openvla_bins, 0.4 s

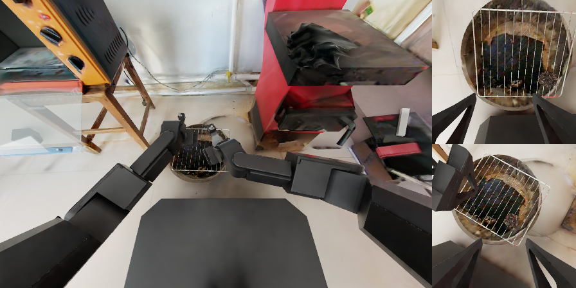R -1 33 586, -24 7 97, 88 -40 25, 69. L -144 -3 639, 3 30 95, 100 -1 -3, 88. Base. Camera 808, 0 -50 -86

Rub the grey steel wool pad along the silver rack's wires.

128 127 128 129 128 128 177 128 128 128 128 128 128 227 128 128 128
